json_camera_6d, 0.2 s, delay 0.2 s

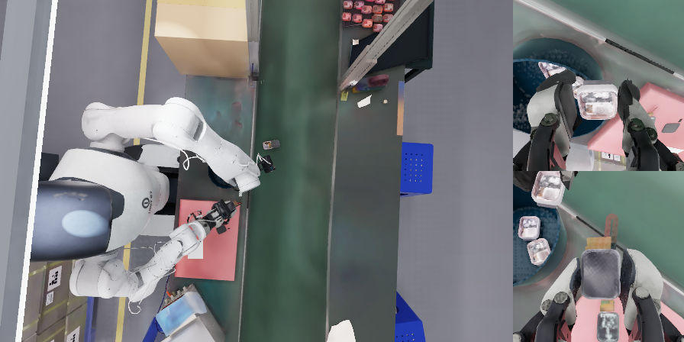R -108 153 1142, 67 -44 59, 57 82 -3, 37. L -40 30 1173, 0 5 100, 41 91 -5, 37. Camera 1281, 0 -5 -100
{"right": {"position": [-0.108, 0.153, 1.142], "rotation": [0.478, -0.355, -0.804, 0.565, 0.824, -0.028], "gripper": 0.037}, "left": {"position": [-0.040, 0.030, 1.173], "rotation": [0.913, -0.408, 0.019, 0.409, 0.912, -0.045], "gripper": 0.037}}

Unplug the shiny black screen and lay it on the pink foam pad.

{"right": {"position": [-0.124, 0.201, 1.154], "rotation": [0.550, -0.356, -0.755, 0.519, 0.854, -0.024], "gripper": 0.000}, "left": {"position": [-0.064, 0.009, 1.176], "rotation": [0.977, -0.214, 0.008, 0.214, 0.975, -0.051], "gripper": 0.000}}
